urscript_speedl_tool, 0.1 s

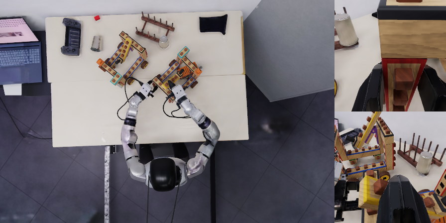R 13 1247 207, -55 26 79, 82 0 57, 0. L -60 1367 227, 68 24 69, 71 -1 -70, 31. Camera 1505, 0 100 5, 100 0 0

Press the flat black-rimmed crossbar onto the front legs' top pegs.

speedl(in_tool([0.009, 0.007, -0.044, 0.00, 0.00, 0.00]), a=5) # right
rq_move(255) # right
speedl(in_tool([0.002, 0.000, 0.004, 0.00, 0.00, 0.00]), a=5) # left
rq_move(255) # left
